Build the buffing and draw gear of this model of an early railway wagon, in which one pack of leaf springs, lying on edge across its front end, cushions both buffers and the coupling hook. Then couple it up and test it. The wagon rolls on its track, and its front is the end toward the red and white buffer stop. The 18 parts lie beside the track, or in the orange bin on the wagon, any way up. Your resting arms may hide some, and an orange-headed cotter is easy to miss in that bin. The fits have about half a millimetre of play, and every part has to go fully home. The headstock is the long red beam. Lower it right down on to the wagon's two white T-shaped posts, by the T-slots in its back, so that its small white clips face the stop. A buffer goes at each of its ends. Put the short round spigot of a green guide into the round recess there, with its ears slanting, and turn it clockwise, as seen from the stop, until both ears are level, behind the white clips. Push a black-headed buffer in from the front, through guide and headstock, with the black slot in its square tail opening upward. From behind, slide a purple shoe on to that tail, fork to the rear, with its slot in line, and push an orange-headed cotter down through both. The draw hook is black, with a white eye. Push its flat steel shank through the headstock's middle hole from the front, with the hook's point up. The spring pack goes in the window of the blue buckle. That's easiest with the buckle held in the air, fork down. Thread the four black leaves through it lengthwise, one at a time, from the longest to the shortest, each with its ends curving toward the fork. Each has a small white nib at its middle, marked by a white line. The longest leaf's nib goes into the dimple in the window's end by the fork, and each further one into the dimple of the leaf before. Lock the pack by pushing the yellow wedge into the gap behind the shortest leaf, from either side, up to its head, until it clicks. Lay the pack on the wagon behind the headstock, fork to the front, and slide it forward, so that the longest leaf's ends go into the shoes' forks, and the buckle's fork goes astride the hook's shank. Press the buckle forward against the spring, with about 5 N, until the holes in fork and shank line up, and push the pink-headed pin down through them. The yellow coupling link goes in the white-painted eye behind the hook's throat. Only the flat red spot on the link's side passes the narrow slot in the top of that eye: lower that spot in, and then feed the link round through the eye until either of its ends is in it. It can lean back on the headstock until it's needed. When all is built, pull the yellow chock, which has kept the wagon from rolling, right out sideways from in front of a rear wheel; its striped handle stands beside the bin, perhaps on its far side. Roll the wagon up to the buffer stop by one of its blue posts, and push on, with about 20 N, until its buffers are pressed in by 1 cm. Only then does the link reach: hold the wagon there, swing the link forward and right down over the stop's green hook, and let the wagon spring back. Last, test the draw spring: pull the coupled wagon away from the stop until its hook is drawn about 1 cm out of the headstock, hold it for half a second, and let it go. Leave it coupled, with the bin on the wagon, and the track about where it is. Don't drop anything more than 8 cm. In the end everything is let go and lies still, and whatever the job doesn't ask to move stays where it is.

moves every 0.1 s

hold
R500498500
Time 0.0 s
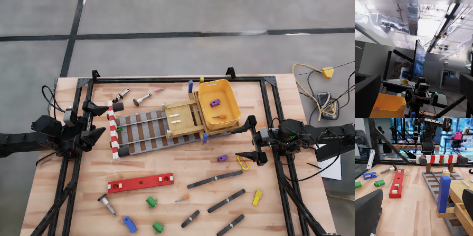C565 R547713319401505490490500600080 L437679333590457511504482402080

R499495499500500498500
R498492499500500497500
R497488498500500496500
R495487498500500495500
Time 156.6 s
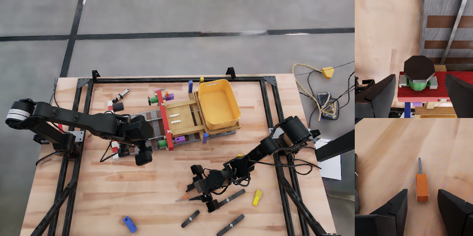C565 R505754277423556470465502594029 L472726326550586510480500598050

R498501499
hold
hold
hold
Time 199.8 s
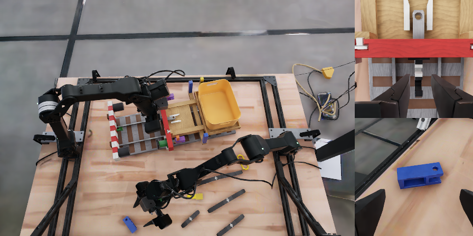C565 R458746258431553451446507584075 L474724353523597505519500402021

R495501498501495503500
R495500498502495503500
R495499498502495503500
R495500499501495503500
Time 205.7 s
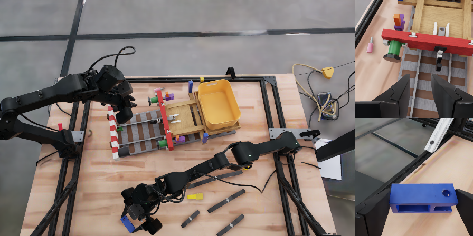C565 R448742252434550444436501577063 L455702359554581523535503406021

R503485515493502496490
R509471530487504492490
R515459543482505490490
R523454549479505488490
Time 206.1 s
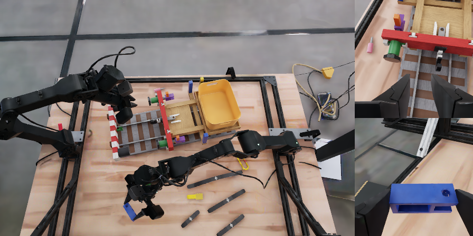C565 R453729264436546439442522578063 L455702359555581523535503406021

R530457548479505488490
R533462542481504489490
R530471532484503491490
R521482520490502494490
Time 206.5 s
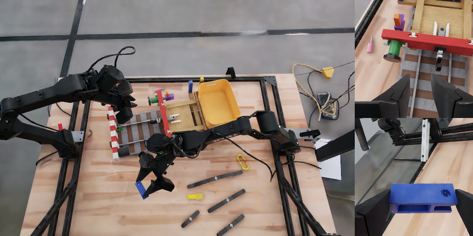C565 R464715280437539433452549573063 L455702359554581523535503406021

R509494508496501497490
R502499501
hold
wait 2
R500499508498500498490
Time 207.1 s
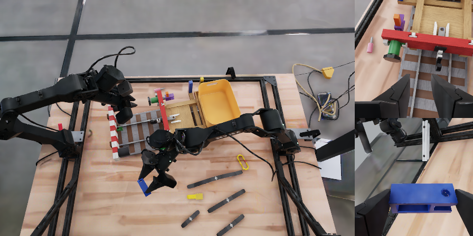C565 R465713281438538432453551572063 L455702359554581523535503406021

R498496532494503494490
R498492561489506489490
R501487585484509484490
R509482595480510483490
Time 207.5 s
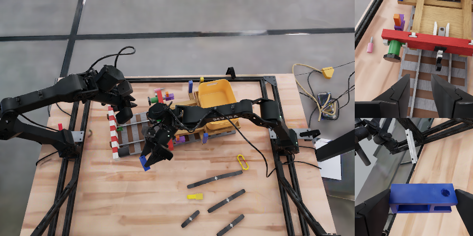C565 R466710307437537431470570565063 L455702359554581523535503406021

R517479597478511484490
R522479588479510486490
R522480570482508489490
R515487541488505494490
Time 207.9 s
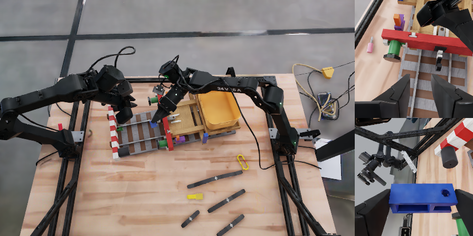C565 R473702339433529431492589546063 L455702359554581523535503406021

R507494516495502498490
R501498502
hold
hold
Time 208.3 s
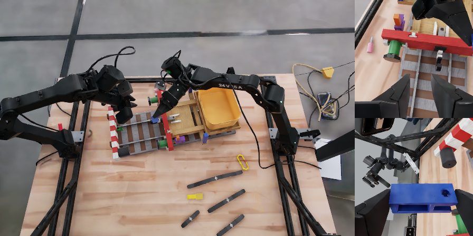C565 R474701341433528431493590543063 L455702359554581523535503406021

hold
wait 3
L499501499502500499500
L498502496506500495500
L497504492511499491500
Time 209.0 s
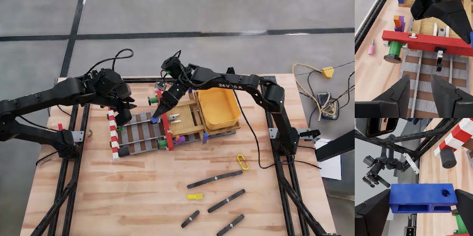C565 R474701341433528431493590543063 L455702358558577527535507407021

L495507490514497487500
L493507490513496486500
L493506491511497487500
L495504494507498491500
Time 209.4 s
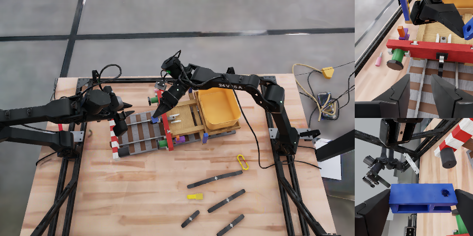C565 R474701341433528431493590543063 L452705354569560541541516410021

L498501498503499496500
hold
hold
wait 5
L504498497502501500500
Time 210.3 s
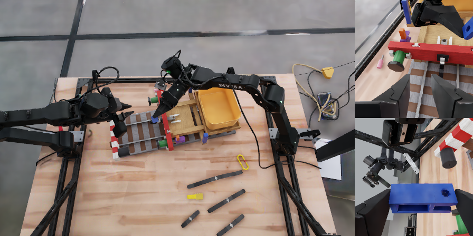C565 R474701341433528431493590543063 L452705354570557543541516410021

L515492490508504500500
L527485479515507500500
L533479468519508500500
L532479461519508499500
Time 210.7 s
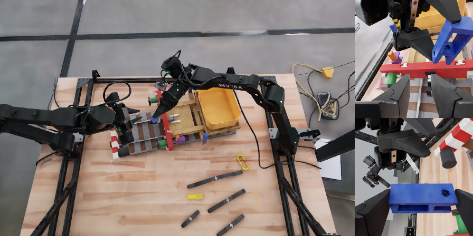C565 R474701341433528431493590543063 L463699344574548546533534412021

L526481462516507498500
L516488474511504498500
L506495489505502499500
L501499498
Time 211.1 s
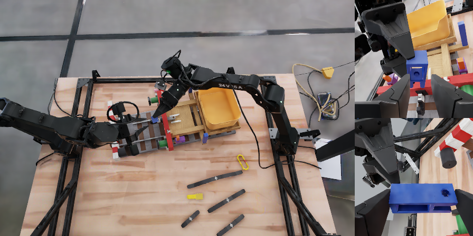C565 R474701341433528431493590543063 L468695335578540548529545415021

hold
hold
hold
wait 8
L503501503500500500519
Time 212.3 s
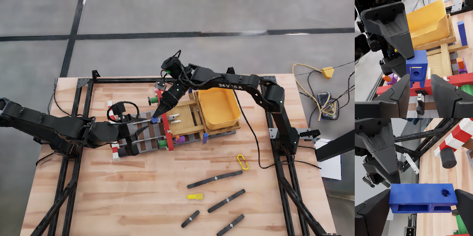C565 R474701341433528431493590543063 L468695335578540548528545415024

L505502505500499500519
L506502505500500500512
L506503503
L506503503
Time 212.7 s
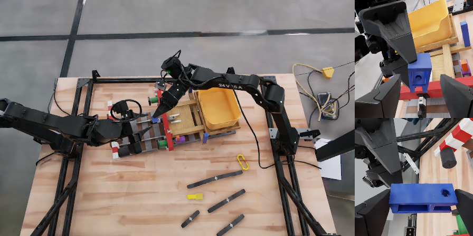C565 R474701341433528431493590543063 L471696337578540548528545415039

L505502503
L505502503
L504502502
L504501502
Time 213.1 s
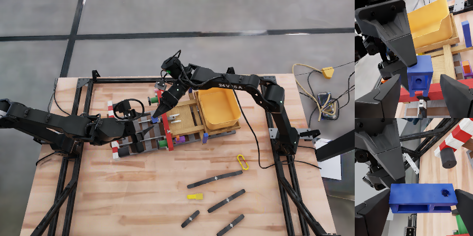C565 R474701341433528431493590543063 L472697338578540548528545415039

L504501502
L504502502
L504501501
L504501502
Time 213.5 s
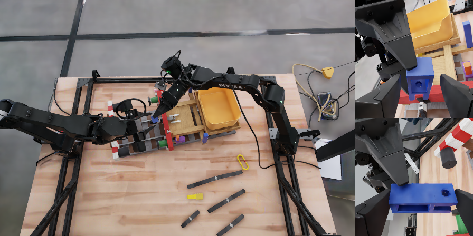C565 R474701341433528431493590543063 L474697339578541548528545415039

L504501502
L504501502
L504502502
L504502502
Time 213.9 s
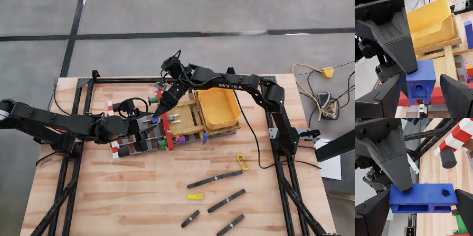C565 R474701341433528431493590543063 L475698340578541548528545415039

L503501501
hold
hold
hold
hold
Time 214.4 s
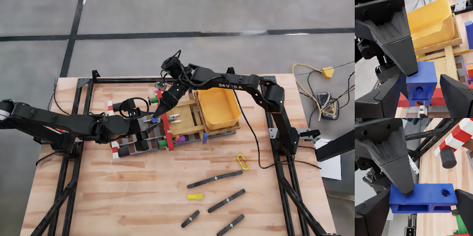C565 R474701341433528431493590543063 L476698340578541548528545415039

L500500500500500500461
L500500500500500500461
L500500500500500500474
L500500500500500500477
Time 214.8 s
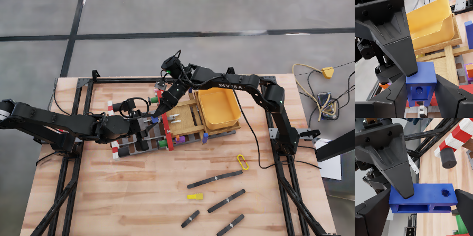C565 R474701341433528431493590543063 L476698340578541548528545415025

L500500500500500500477
L500500500500500500477
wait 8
R500500500500500500515
R500500500500500500515
R501500500500500500513
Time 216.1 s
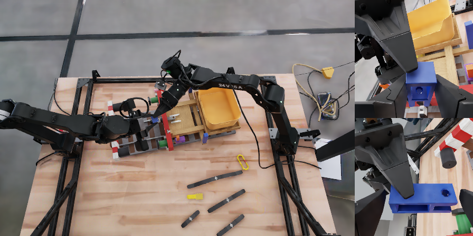C565 R474701341433528431493590543075 L476698340578541548528545415025

hold
hold
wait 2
R505498505
R509496510
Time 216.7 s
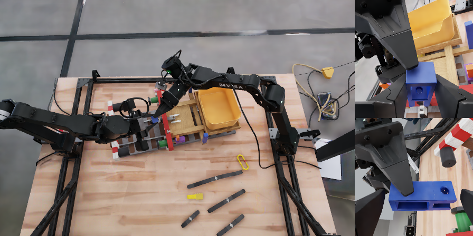C565 R475700342433528431493590543076 L476698340578541548528545415025

R510495512
R506497506
R505498504
R505498505
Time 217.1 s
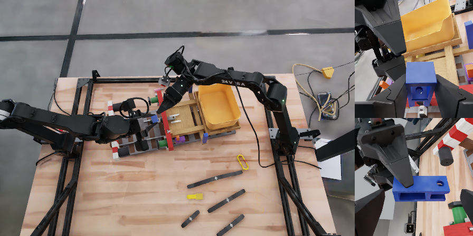C565 R478699345433528431493590543076 L476698340578541548528545415025

R505498505
R504499505
R504498504
R504498504
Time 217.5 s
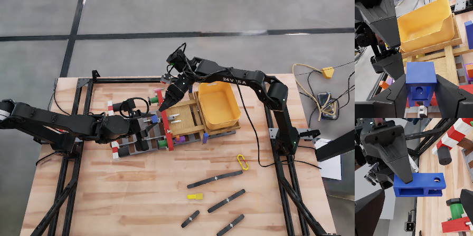C565 R480699347433528431493590543076 L476698340578541548528545415025

R504498504
R503498503
R502499502
hold
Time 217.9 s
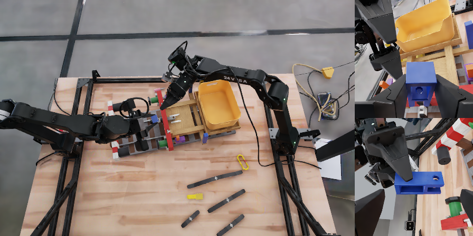C565 R481698348433528431493590543076 L476698340578541548528545415025

hold
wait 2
L503505495498502500490
L509518480494508499490
L514534459488516499490
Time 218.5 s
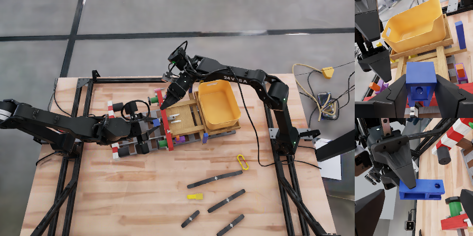C565 R481698348433528431493590543076 L478703335581542540522540411025

L513546442482523500490
L506551433479526501490
L498550431479527502490
L489544436481525503490
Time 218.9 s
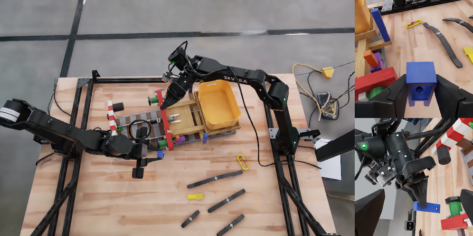C565 R481698348433528431493590543076 L479722309587549497489513402025

L485533450485520504490
L488520469490513503490
L495507488496505501490
L498502498
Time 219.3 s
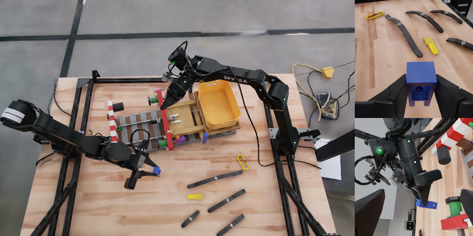C565 R481698348433528431493590543076 L475729299584550478474501403025

hold
hold
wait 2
R501500492502500499500
R504501470508498499500
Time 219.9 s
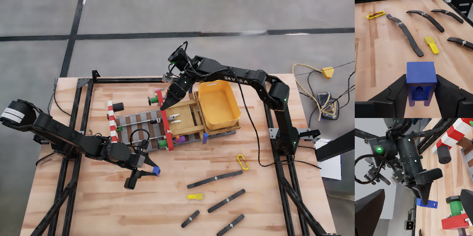C565 R481698345433530432493589545076 L475729299584550478474501403025

R511505444516495499500
R521509425522492500500
R533513421526490501500
R542515427527489502500
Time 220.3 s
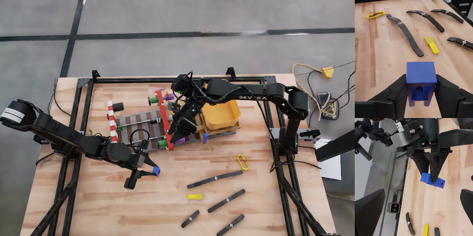C565 R491701316442550436486571569076 L475729299584551478474501403025

R545516439525489503500
R540515457520491503500
R527511476513495502500
R511505492506498501500
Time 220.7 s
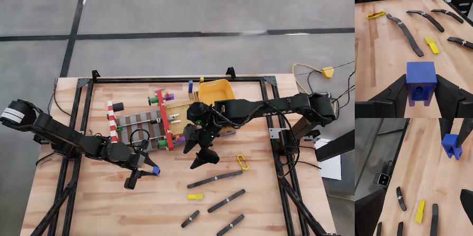C565 R505706301447563444475551582076 L475729299583551478474501403025

R502501499
hold
hold
hold
R503504498501500499500
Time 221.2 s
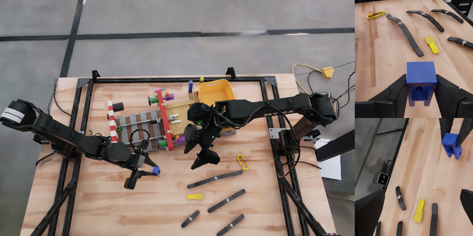C565 R505706300447564444475551582076 L475729299583551478474501403025

R511513492504500498500
R521527486509501496500
R532537483513501495500
R541544484516501495500
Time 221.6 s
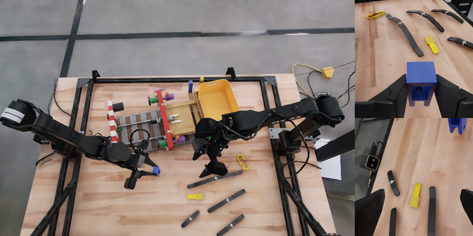C565 R515717295450574454477540589076 L475729299583551478474501403025

R547548489519501495500
R550549494521501497500
R550547501521500498500
R546540507519500500500
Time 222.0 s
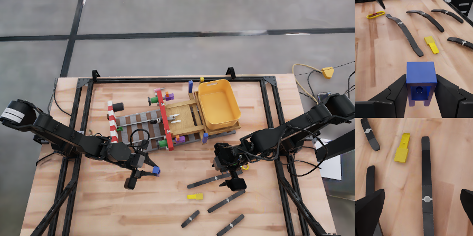C565 R535736293454585476477515596076 L475729299583551478474501403025

R538532511516500502500
R529524511513499502500
R517515508508499501500
R507506504503500501500
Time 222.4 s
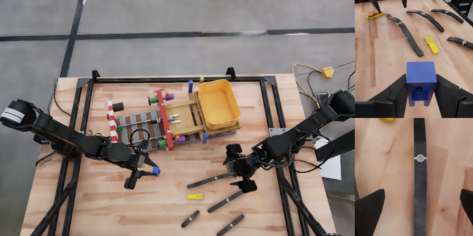C565 R545744296452587489476499597076 L475729299583551478474501403025

hold
hold
hold
hold
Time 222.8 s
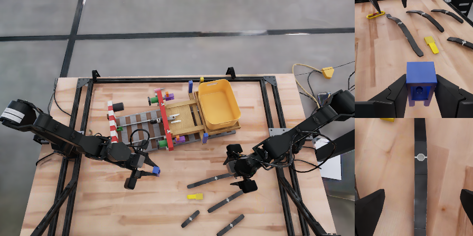C565 R545744296452587488476499597076 L475729299583551478474501403025

R499502500500500500481
R497504499500500500481
R496505499500501500468
R497505499500501500478
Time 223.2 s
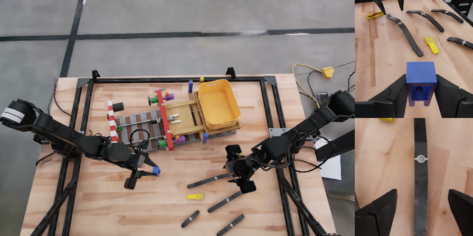C565 R544745296452587489476499597045 L475729299583551478474501403025

R493512498500500500482
R488520498500500500493
R490518498
R493511498
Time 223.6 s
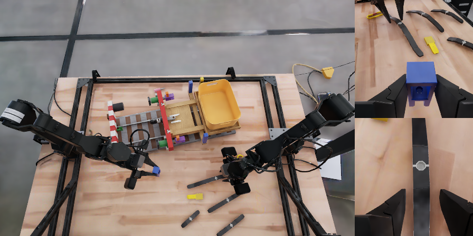C565 R541751296451587489477499597033 L475729299583551478474501403025

R497505499
R499502500
hold
hold
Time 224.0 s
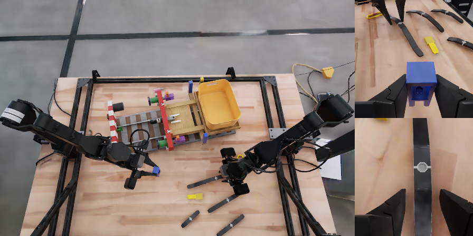C565 R540752295451587489477499597033 L475729299583551478474501403025

R500501499500500500467
R500500500500500500467
R500500500500500500480
R501500500500499500485
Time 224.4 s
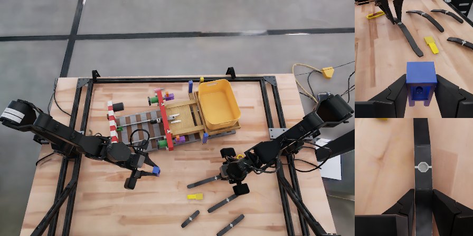C565 R540752295451587489477499597015 L475729299583551478474501403025

R500500500500500500485
R500500500500500500485
R499497500
R500494500
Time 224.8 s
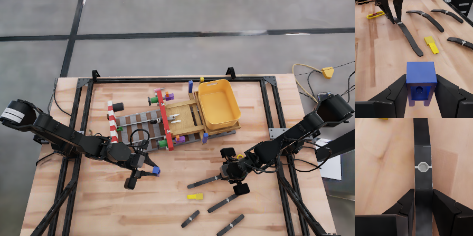C565 R540752295452587489477499597015 L475729299583551478474501403025

R500488500
R500484500
R500479500
R500476500
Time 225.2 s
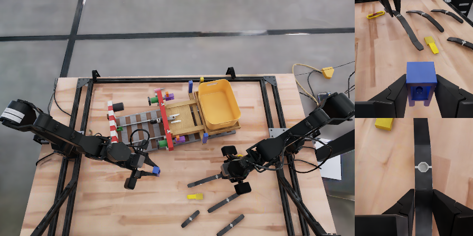C565 R540745295452587489477499597015 L475729299583551478474501403025

R500485499
R500495500
hold
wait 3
R497498499500502500490
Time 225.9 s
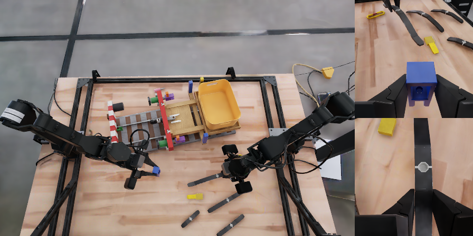C565 R540742295451587489477499597015 L475729299583551478474501403025

R489493497500506499490
R480487494500512498490
R472482491500517498490
R467480489500521499490
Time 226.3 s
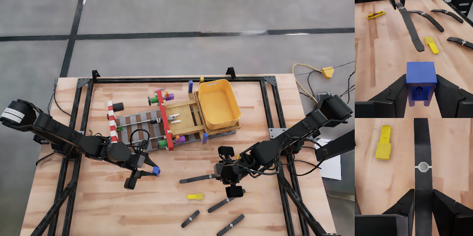C565 R531737293452588498494499600015 L475729299583551478474501403025

R465479488500522500490
R466481488501521501490
R470485488501518502490
R477489490500515502490
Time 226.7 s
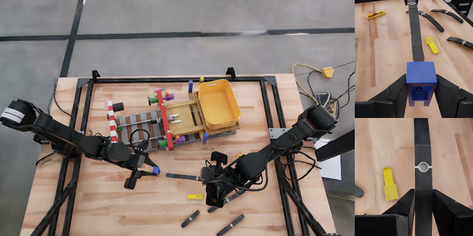C565 R518730288452587512521498598015 L475729299583551478474501403025

R487494494500509502490
R494497497500504501490
hold
hold
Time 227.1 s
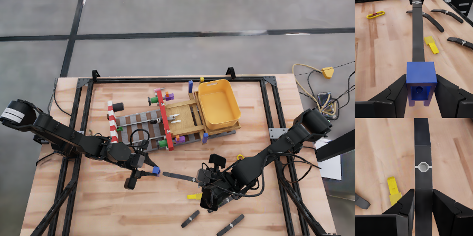C565 R516729287452586515527498596015 L475729299583551478474501403025

hold
hold
R495501502
R490501503500500502490
R488501503
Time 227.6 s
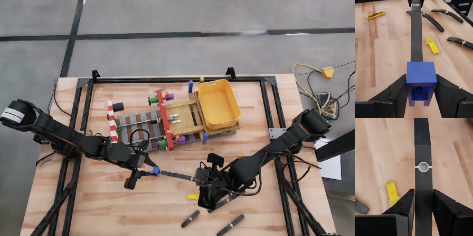C565 R513730287451586515527498596015 L475729299583551478474501403025

R487501503
R486500503
R486499504
R486500504
